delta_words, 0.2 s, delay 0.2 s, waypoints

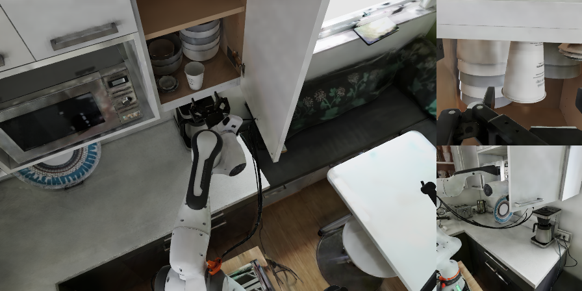R -56 931 810, -36 -5 93, -93 1 -36, 87. Camera 1529, 0 85 53, 100 0 0

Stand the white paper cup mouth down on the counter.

R left 20 away 50 tipaway 0
